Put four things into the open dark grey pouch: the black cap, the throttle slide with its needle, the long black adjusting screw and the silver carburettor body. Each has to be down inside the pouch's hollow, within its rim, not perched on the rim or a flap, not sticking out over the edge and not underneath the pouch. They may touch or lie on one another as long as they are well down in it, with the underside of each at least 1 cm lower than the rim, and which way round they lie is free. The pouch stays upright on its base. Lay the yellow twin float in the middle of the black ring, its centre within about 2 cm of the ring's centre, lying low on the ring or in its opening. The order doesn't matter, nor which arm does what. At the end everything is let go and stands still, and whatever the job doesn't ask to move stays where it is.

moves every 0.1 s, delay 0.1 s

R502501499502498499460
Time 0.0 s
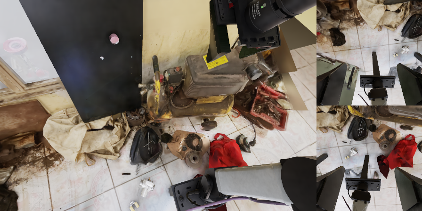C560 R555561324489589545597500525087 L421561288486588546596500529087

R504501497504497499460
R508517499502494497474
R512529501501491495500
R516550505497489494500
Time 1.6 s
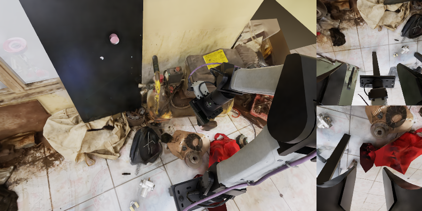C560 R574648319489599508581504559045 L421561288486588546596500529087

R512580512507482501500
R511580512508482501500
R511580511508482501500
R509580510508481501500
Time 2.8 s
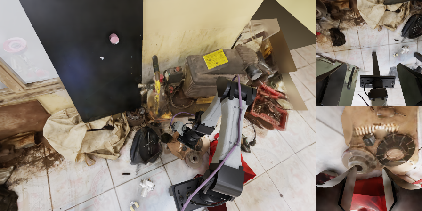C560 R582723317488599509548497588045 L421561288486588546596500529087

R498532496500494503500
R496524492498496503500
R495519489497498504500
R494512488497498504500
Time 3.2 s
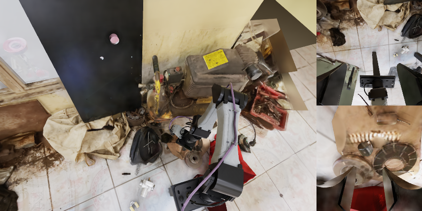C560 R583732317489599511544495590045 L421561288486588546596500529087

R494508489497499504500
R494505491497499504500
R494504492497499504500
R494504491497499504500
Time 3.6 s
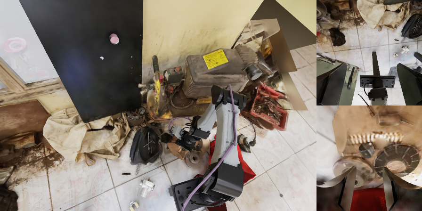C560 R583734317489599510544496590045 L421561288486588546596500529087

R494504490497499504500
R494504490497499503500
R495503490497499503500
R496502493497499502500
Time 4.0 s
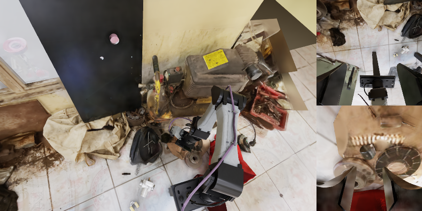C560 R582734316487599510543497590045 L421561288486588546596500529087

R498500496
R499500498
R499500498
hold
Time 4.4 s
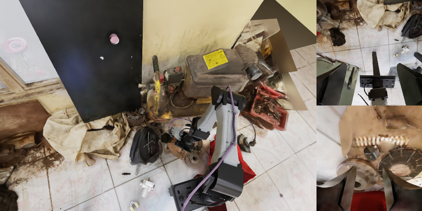C560 R581735315485599508543499590045 L421561288486588546596500529087

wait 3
R501504498500497498500
R501507496499494497500
R503513500498488495500
R506517504499485493500
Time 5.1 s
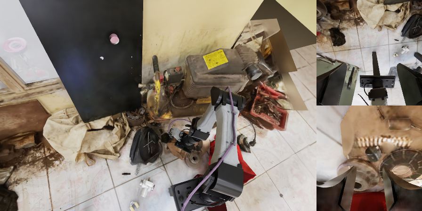C560 R581736314485599507540500591045 L421561288486588546596500529087

R506519506499484492500
R505518502498484492500
R504517499497488493500
R504516499498491493500
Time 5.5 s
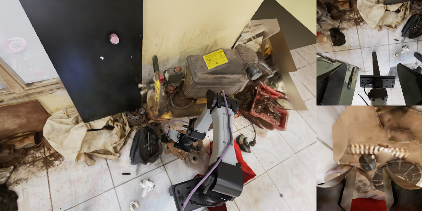C560 R581743316487599506528498596045 L421561288486588546596500529087

R504513498498494494500
R504510496498496495500
R504505496498497496500
R504502497498498496500
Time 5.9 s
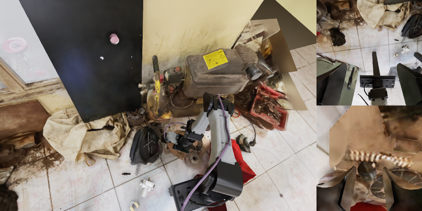C560 R580747316488599504523498597045 L421561288486588546596500529087

R505500498499499496500
R505500499499499496500
R505500499499499496500
R505500499499499496500
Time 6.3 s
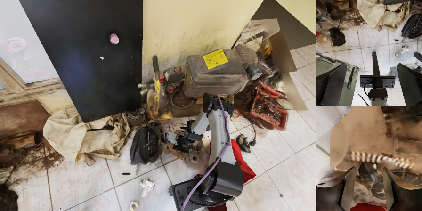C560 R580747316488599504522499597045 L421561288486588546596500529087

R504500499499499496500
R502500499499499497500
hold
hold
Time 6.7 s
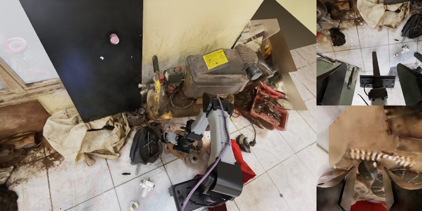C560 R581747316491600503522499598045 L421561288486588546596500529087

hold
hold
R500500500500500501460
R499500501500501501460
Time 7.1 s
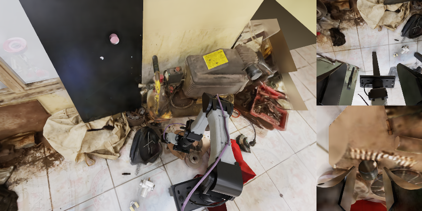C560 R582747316492600503521499598036 L421561288486588546596500529087

R499500501501501501474
R499500500501501501478
R500500501501501501478
R500500500501501501478
hold
R504486518504500499490
R508472536508500499490
R505462531508500498490
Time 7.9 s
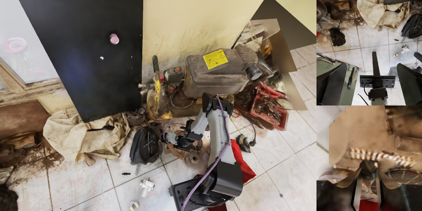C560 R582747315492600502521500598022 L421561288486588546596500529087

R503453528508499498490
R491454524508494496490
R478458520508489495490
R457464516508479493490
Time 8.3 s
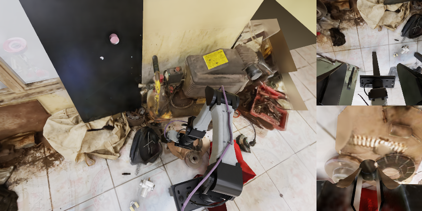C560 R580736316492600503518498598022 L421561288486588546596500529087

R445466513509473491490
R438470514510470490490
R435472515511469490490
R433476520512471491490
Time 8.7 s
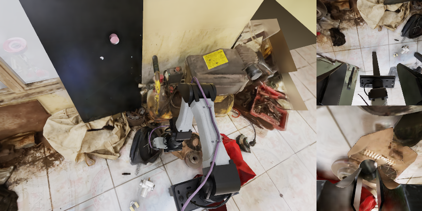C560 R560728311498600501482499598022 L421561288486588546596500529087

R431479522512472492490
R436486528511481494490
R441492533509488495490
R458503536505499497490
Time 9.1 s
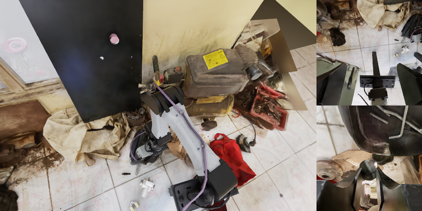C560 R537726312503600508449495586022 L421561288486588546596500529087

R475513531502505498490
R489521524500508498490
R499528514498507497490
R505529507498506497490
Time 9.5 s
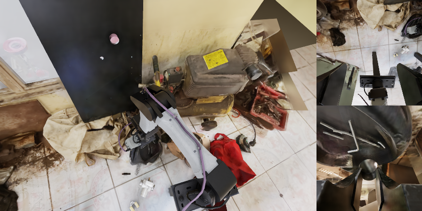C560 R524731325500599514449488585022 L421561288486588546596500529087

R504528507499505498490
R504524505500504498490
R504521503500503498490
R506515500500503498490
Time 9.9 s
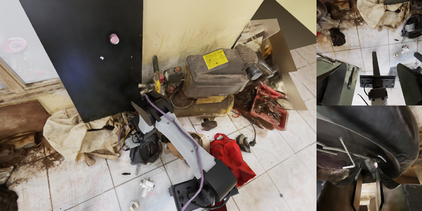C560 R523740327501599513450489586022 L421561288486588546596500529087

R506511500500503498490
R505506501500503499490
R504502503501503499490
R503499504501503499490
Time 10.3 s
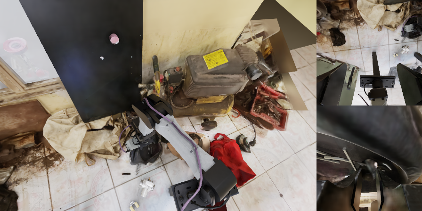C560 R524744325502599512450490586022 L421561288486588546596500529087

R502499505501503499490
R503499505501503499490
R503499505501503499490
R503499503
R503499502
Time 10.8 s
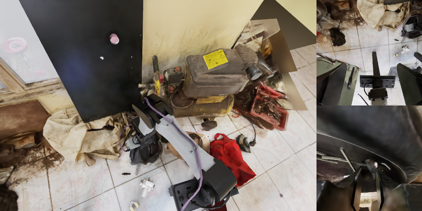C560 R524744326502599512452490587022 L421561288486588546596500529087

hold
hold
hold
hold
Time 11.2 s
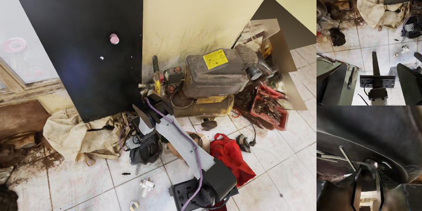C560 R525744326503599513452490587022 L421561288486588546596500529087

hold
R499500500500500500514
R499500500500500500511
R499500500500500500509
hold
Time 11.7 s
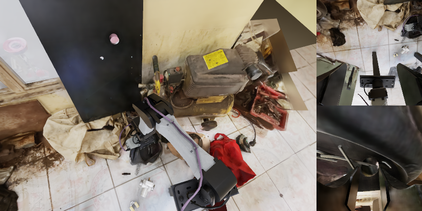C560 R525744327503599513453490588033 L421561288486588546596500529087

hold
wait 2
R490484513503500503500
R480468527506500505500
R484457521507502505500
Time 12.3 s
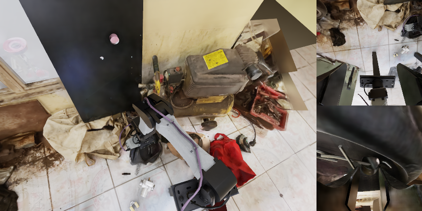C560 R526744326504599512453491588032 L421561288486588546596500529087

R487450518508504506500
R491452516512510508500
R495458514515516510500
R500466510519524513500
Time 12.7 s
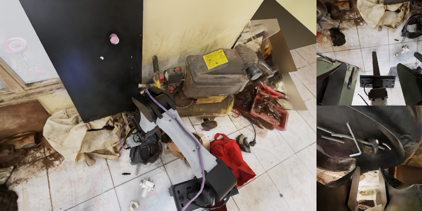C560 R527732325503599514458489590032 L421561288486588546596500529087

R503470510522531516500
R511480503522535516500
R519489497520538516500
R519490502520539517500
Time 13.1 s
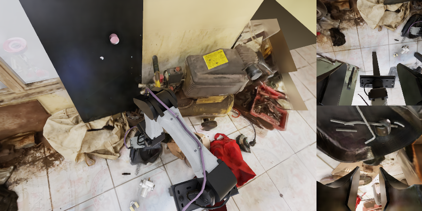C560 R535727318503597524485476596032 L421561288486588546596500529087

R519491505520540518500
R519492505519539518500
R519492507519539518500
R518493510518539518500
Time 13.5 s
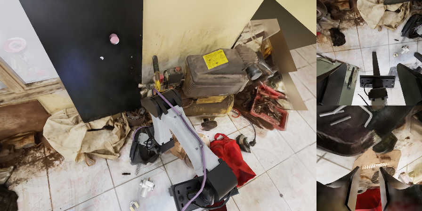C560 R545726315504593536526464590032 L421561288486588546596500529087

R519493512518539518500
R519493514518539518500
R520493515518538518500
R519493516518538517500
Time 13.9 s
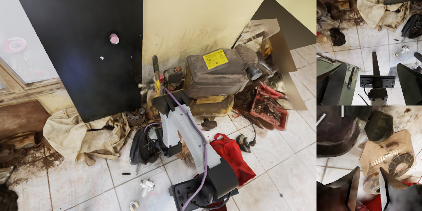C560 R554726314508589544563461567032 L421561288486588546596500529087

R520493518518538517500
R519493520518537517500
R520493521519537517500
R520493524520537517500
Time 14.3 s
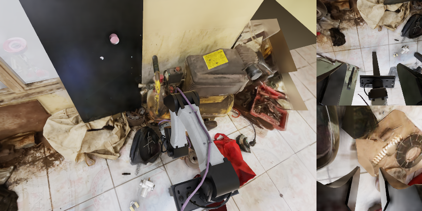C560 R562727315515585550588466532032 L421561288486588546596500529087

R520493528521536516500
R519493531522534516500
R519493532522533515500
R517493530521529513500
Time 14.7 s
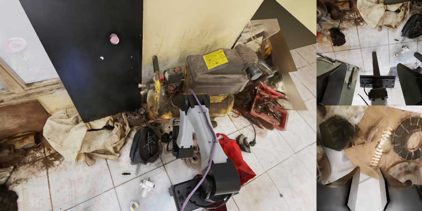C560 R570728317523581553597477493032 L421561288486588546596500529087

R516493528520526512500
R514493526518522510500
R513494523516519508500
R510496524515514506500
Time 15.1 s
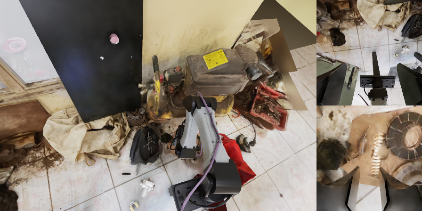C560 R575730321529578555593489466032 L421561288486588546596500529087

R508498524514511504500
R506499521512507502500
R504498517509504501500
R503495514508502500500
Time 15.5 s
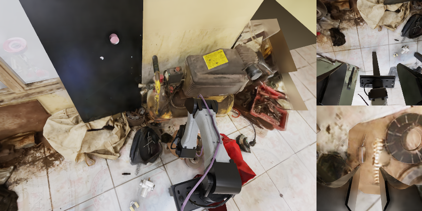C560 R577733324532576557590496456032 L421561288486588546596500529087

R503492513507501499500
R503492511507501499500
R503491511507501499500
R503491511507501499500
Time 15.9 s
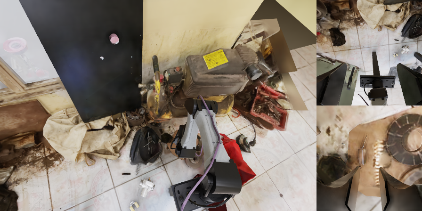C560 R577734324532575558589497455032 L421561288486588546596500529087

R503490512507501499500
R502491512506501499500
R502492510505500500500
R501494507504500500500
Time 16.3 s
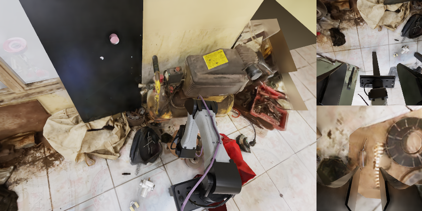C560 R578733325533573560589497455032 L421561288486588546596500529087

R500496505
R499498502
hold
hold
